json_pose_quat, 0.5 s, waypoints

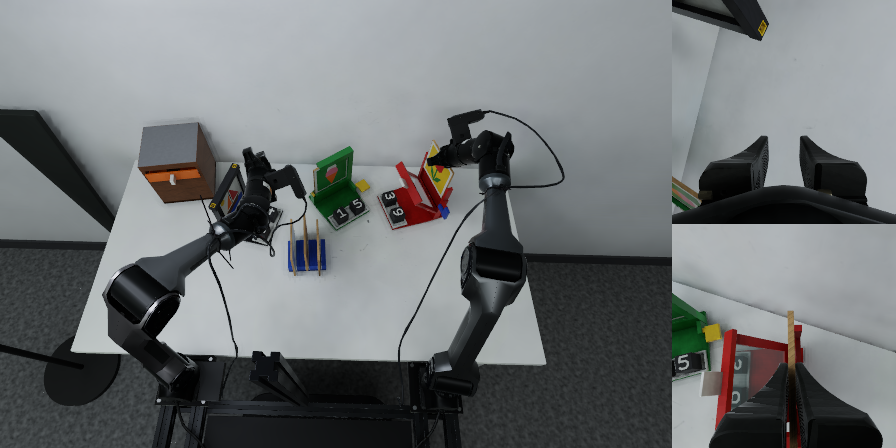R 527 -312 218, 54 21 -82, 36 -93 0, 5. L 471 140 247, 91 10 -39, 34 33 88, 26. Camera -98 -50 1001, 47 1 -88, 3 -100 1
{"right": {"position": [0.527, -0.312, 0.218], "rotation": [0.057, -0.938, -0.172, -0.297], "gripper": 0.005}, "left": {"position": [0.471, 0.140, 0.247], "rotation": [0.422, 0.460, 0.697, 0.353], "gripper": 0.026}}

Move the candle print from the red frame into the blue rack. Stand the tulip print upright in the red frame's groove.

{"right": {"position": [0.530, -0.317, 0.166], "rotation": [0.039, -0.935, -0.177, -0.306], "gripper": 0.000}, "left": {"rotation": [0.423, 0.460, 0.696, 0.353]}}
